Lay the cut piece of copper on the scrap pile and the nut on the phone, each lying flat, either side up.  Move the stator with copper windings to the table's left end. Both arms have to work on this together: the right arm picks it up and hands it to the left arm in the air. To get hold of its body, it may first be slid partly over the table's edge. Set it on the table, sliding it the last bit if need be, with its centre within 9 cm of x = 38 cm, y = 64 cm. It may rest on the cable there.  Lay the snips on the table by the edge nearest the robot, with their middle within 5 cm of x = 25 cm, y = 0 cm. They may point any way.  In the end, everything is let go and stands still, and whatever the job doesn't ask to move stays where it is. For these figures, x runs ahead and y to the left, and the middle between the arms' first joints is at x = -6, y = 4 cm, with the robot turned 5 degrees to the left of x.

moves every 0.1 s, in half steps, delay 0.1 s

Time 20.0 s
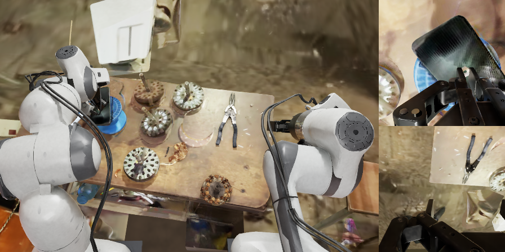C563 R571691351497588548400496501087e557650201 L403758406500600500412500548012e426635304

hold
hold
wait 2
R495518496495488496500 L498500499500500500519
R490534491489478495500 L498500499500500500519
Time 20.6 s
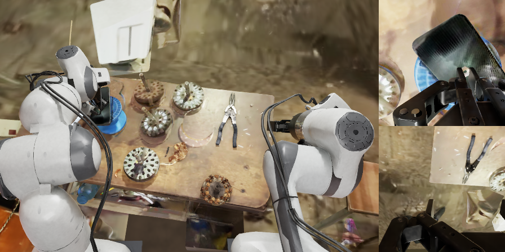C563 R571691351497588548400497501087e557649202 L403758406500600501413500549012e426635304

R485550487482468491500 L498500499500500500519
R482560484480462490500 L500500500500500500509
R486558485478462489500 L505474485
R487554486480462490500 L508448471
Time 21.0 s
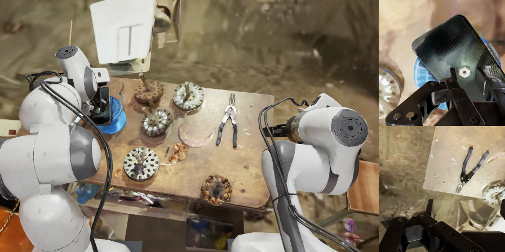C563 R568697350495591542401500487087e559648203 L403758406500600501413500549031e426635303

R491544487484468491500 L511434464
R493540488484470491500 L518438432498504499500
R494540486484472491500 L525454401496506501500
R494540486484472491500 L529470379495510503500
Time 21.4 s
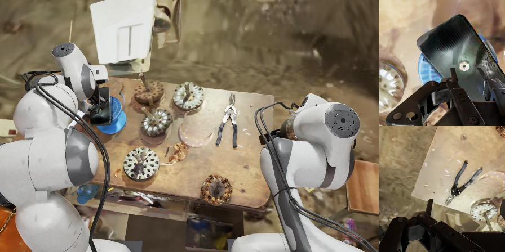C563 R566704348492594534404502472087e563645206 L404752404501600503413500549031e426632299

R494542486484472491500 L534482370495510503500
R494542486484470491500 L535486368495510503500
R494542486484470491500 L533488374498510501500
R496542486484470491500 L532500378499510502500
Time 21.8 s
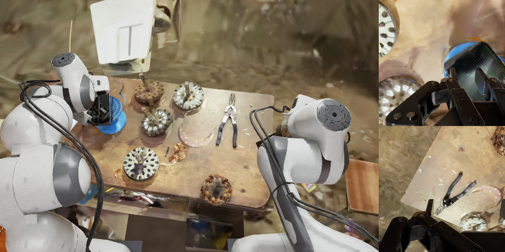C563 R564710346492596526409504460087e566642209 L408751390502600499415502553031e425627288

R496542486486470492500 L531510382501510502500
R496540486486472492500 L532518384501510502500
R494540486484472491500 L530530390501510502500
R494540486484472491500 L529540396503512503500
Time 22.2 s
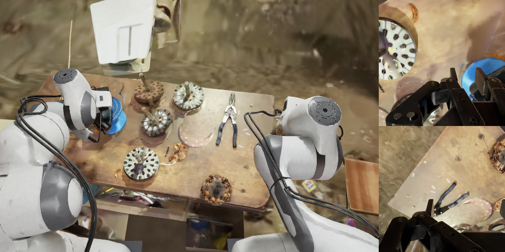C563 R563715345493598519415504448087e568640213 L412754376502600499417503556031e425624278

R493540488484470491500 L527546402503512503500
R495542488484470491500 L528550404503512503500
R496542486484470491500 L528552406501512502500
R498538487486472492500 L528548412501512502500
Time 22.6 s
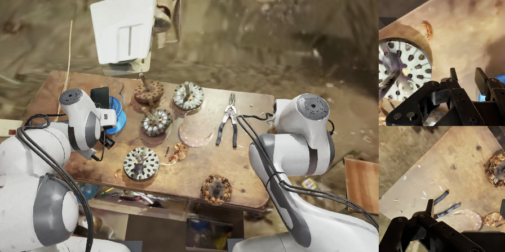C563 R561721343495599511423503437087e570637217 L415762363502600499419502559031e424623272

R499528489489480495500 L522534431501512502500
R501524490489482495500 L519526441501510502500
R501520490491484495500 L519520449501510502500
R502518492491484495500 L518518453501508502500
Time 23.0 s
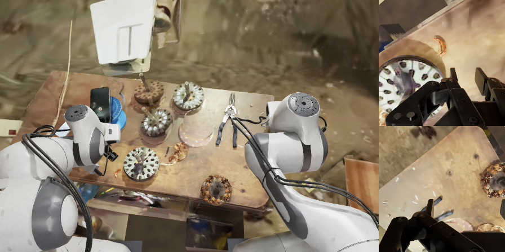C563 R560725342497600506429502429087e571634221 L417769355501600499422502562031e424623271

R502516492493486496500 L517516457502508501500
R502514492493488496500 L515514463502508501500
R504510493495490496500 L514510467502506501500
R504510493495490496500 L515508471502506501500
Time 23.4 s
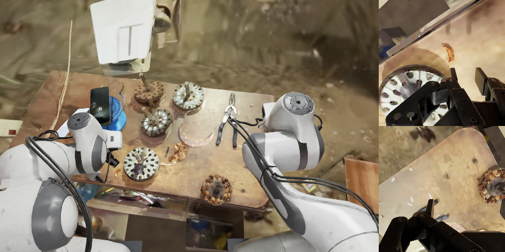C563 R559728342498600503433501426087e571633223 L418772350501600499423502564031e425623271

R504508495495490496500 L515506471502506501500
R504508495495490496500 L514506473502506501500
R504508495495492496500 L514506473
R506506495497494497500 L513504477
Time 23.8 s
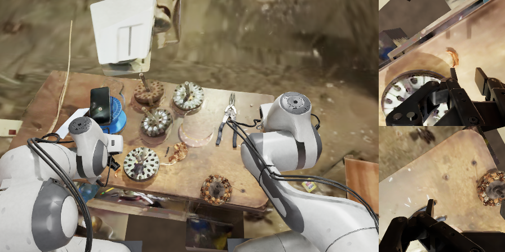C563 R559729341499600502436500424087e571633225 L419774348501600499424501565031e425623271

R506504495497494497500 L512500481
R506502495 L511498484
R506500495 L510496488
R506500495 L510494488
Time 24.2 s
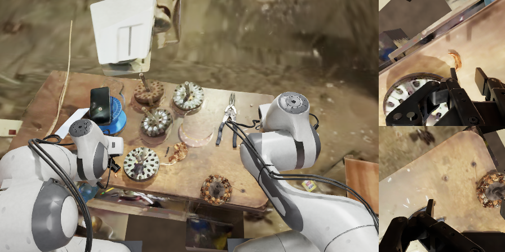C563 R558730341499600501437500423087e571632225 L419775347501600499424501565031e425623271

R506500495 L510494488
R506500495 L510494488
R506500495 L510494488
R505500497 L510494488
R502498499 L510496488
L505496491
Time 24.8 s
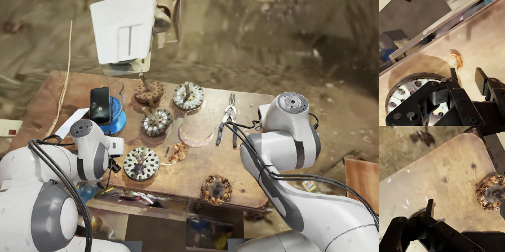C563 R559730341500600500438500422087e572632225 L420774346501600499425501566031e425623270

L502498494
hold
hold
R502496501
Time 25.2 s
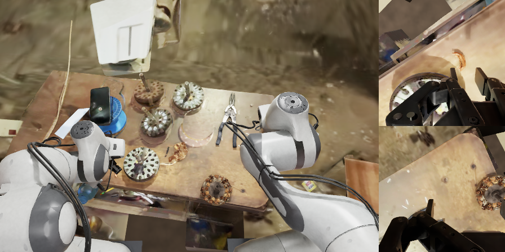C563 R559730341500600500438500422087e572632226 L421774345501600500426501567031e424623269

R502496501
hold
hold
hold
hold
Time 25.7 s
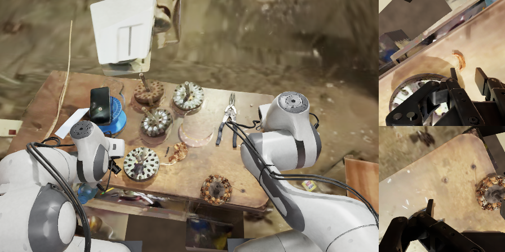C563 R559729341500600500438500422087e572632226 L420774345501600500426501567031e424623269

hold
hold
hold
hold
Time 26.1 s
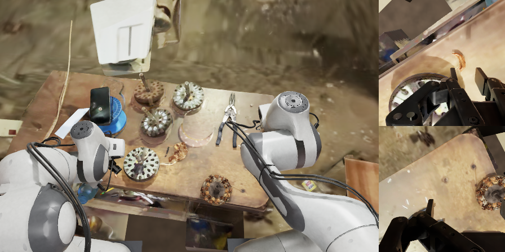C563 R559729341500600500438500422087e572632226 L420774345501600500425501566031e424623269

R491518495502490513460 L498516499500492500500
R483534493503478524460 L498534499500482500500
R474550488507468533460 L498548499500478500500
R464560487509464540468 L498560499498476499500
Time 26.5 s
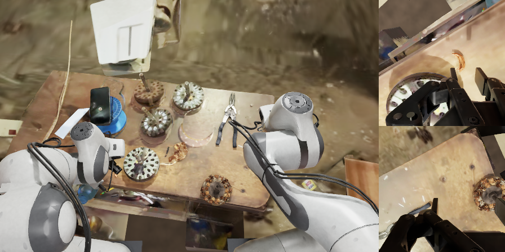C563 R560731340496600499443497418072e574633226 L420775345501600501422500563031e424623270

R455562485510464545477 L499562502496482501500
R452560486512464545486 L499560504496488501500
R451558488512464545495 L498554506496494501500
R451556490512464545500 L499548510
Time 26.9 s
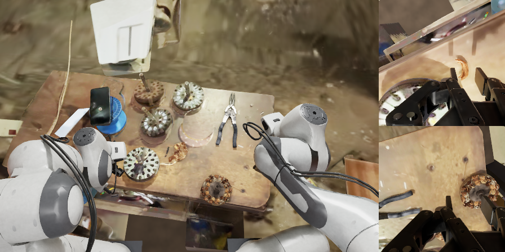C563 R556740338477597498462490408044e581634227 L420782344501600501417500556031e426624277

R453556490512464545500 L499540512
R456556493510464545500 L500536513
R460558494510464543500 L500530513
R464560496508466542500 L501526511
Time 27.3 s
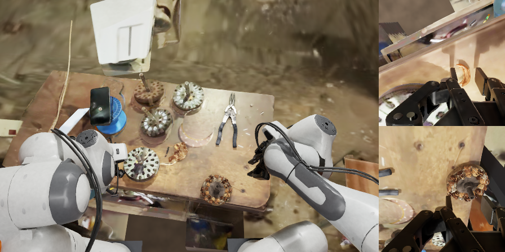C563 R550748335457590495485488402044e590636232 L420786344500600500416500554031e427626283

R466562496509466540500 L499520510
R471560498508466538500 L499516510
R483542508507478525500 L499514510
R488538511506480523500 L499514510
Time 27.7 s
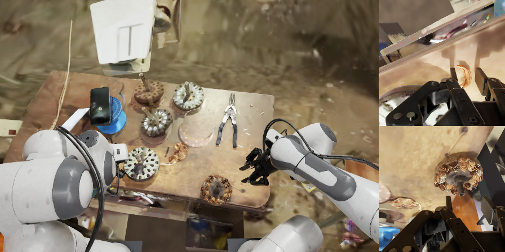C563 R545756332440579487508490401044e599636243 L420787344500600500416500554031e428626285

R490534512506482521500 L500514508
R489534509506482521500 L500514508
R493526508504490514500 L500512508
R495520509504492514500 L500512508
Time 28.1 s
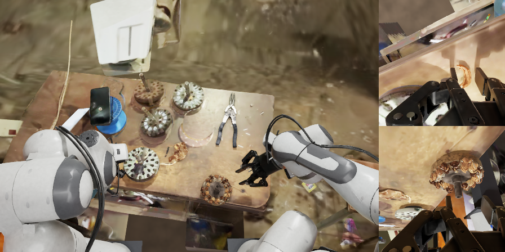C563 R542761331433572481521494402044e603637253 L420787344500600500416500554031e428626285

R497516510505492512500 L500512508
R496516507504492514500 L500512508
R494514507502492513500 L500512508
R494514507502492513500 L500512508
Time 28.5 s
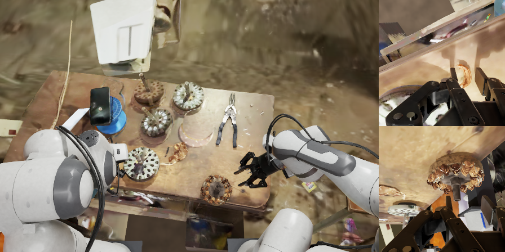C563 R542764330431569478527497404044e606638259 L420787344500600500416500555031e428626286

R491512508502492513500 L498510506
R493506510501496511500 L495506503
R494500513502500509500 L495504503
R496494513502502507500 L494500500
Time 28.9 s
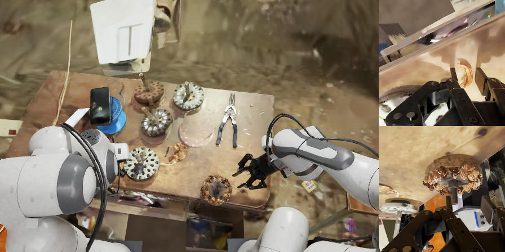C563 R541767330429566474533498406044e608639264 L421789345500600499417501556031e428627288

R498492514502504507500 L496500501
R498492514503506505500 L496500501
R496492513501506504500 L496500501
R496492513501506504500 L496500501
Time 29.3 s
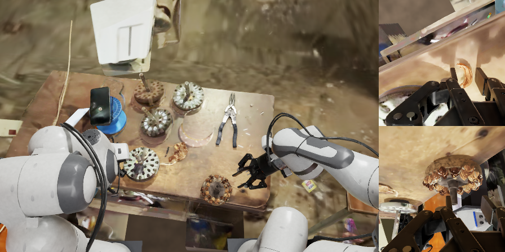C563 R541767330429566474534499406044e608640265 L421789345500600499417501556031e428627288

R496492513501506504500 L496498501
R496492513501506504500 L496498501
R496492513501506504500 L496498501
R496492513501506504500
R497492512501504504500
R496494507
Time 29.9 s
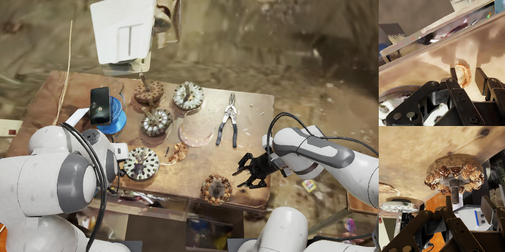C563 R541767331428565475533499405044e609640265 L420789345500600499417501556031e428627288

R497496503
hold
hold
hold
R476510495497502512500 L501500498500500500470
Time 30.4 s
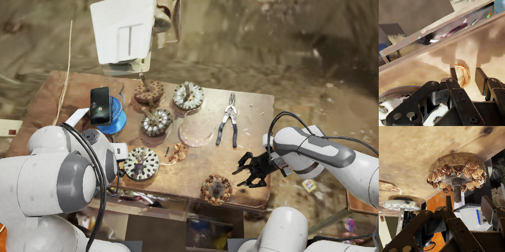C563 R540766331428564475532499405044e609640265 L420789345500600499417501556031e428627288

R455520489493502523500 L501500498500498500470
R438530484491500531500 L501500498500498500473
R427532487489502536500 L501500498500498500483
R429530492493502529500 L501484498500498500488
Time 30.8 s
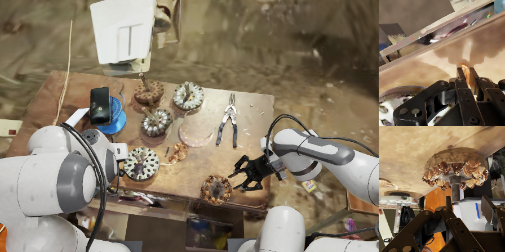C563 R535769328422556472533498406044e613645270 L420789345500600499417501556012e428627288

R434528497495504524500 L501468498500498500488
R444526500500504515500 L500438500500500500488
R454528501502504507500 L503410497
R470522504 L504416495
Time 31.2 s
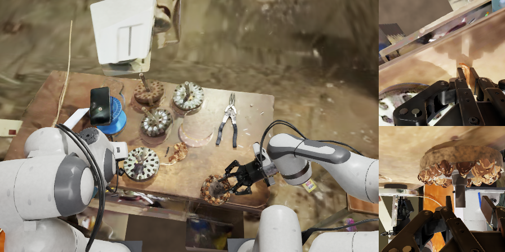C563 R526773326416545470532498405044e621654276 L420786346500600500418500557012e427626285

R479520502 L511414512501500498490
R484520499 L515418525500506500490
R488520499504500495500 L514432529498508499490
R490520497504500495500 L519442547498516501490
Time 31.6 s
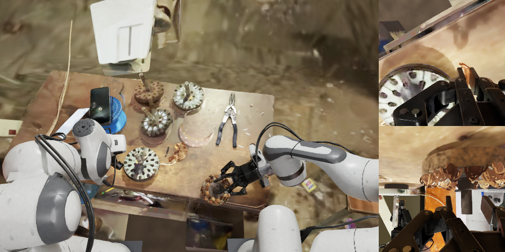C563 R522775326414543471532499405044e623658279 L421775350501600501419500559012e425623274

R492518498506500495500 L526452560496524501490
R496518499506500495500 L533458572495532503490
R498516499506500495500 L527472556495526503490
R498514499506500495500 L536482554493528502490
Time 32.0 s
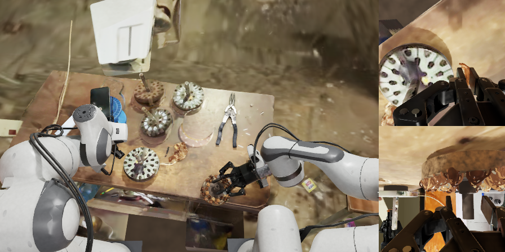C563 R521776326415543471532498405044e624659281 L424767359502600503425499567012e425623272

R498514499506500495500 L547490553493532502490
R498516499506500495500 L558490559493534502490
R500516500506500495500 L578494548493536502490
R500514500506500495500 L590498535493536502490
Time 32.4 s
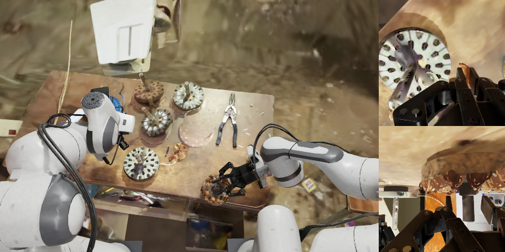C563 R521777326414543471531498405044e624660281 L430764368501600503437499577012e427624276

R500512500506500495500 L598504521493538502490
R500512500506500495500 L600506508494536500490
R502512501506500495500 L598508500494534500490
R502512501506500495500 L598508493494532500490
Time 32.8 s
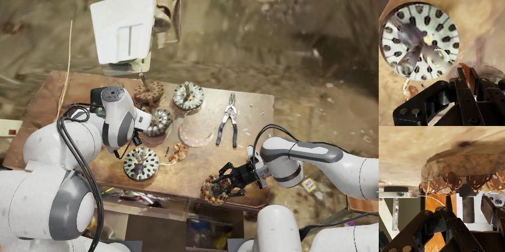C563 R521777326414543471531498405044e624660282 L445763372501600502452498588012e431625280

R502510501506498495500 L573506492493524502490
R502510501506498495500 L574508490493526502490
R502510501506498495500 L576510491493528502490
R502510501506498495500 L586512490495532503490
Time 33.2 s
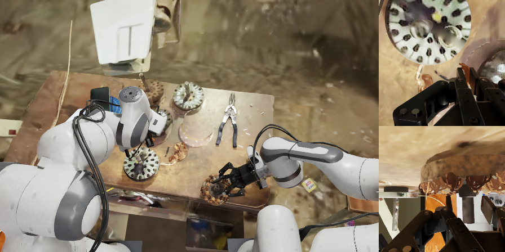C563 R521777325414542471531498405044e624660282 L457764371501600502465499594012e434625281

R502510501506500495500 L569510493496524501490
R502510501506500495500 L571518492496524501490
R502508501506500495500 L573524492495526503490
R501508498504500495500 L578530492495528503490
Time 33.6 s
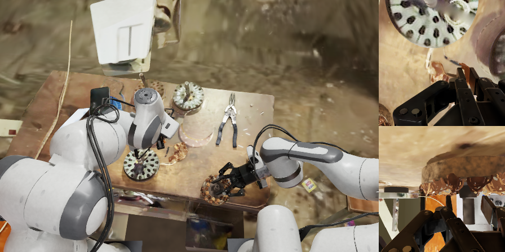C563 R521778326414543471531499405044e624660282 L468766370501600501478499598012e437626284

R501508498 L566528494498522501490
R501506498 L557532496498520501490
R501506498 L546532499499518502490
R501506498 L540530499499518502490
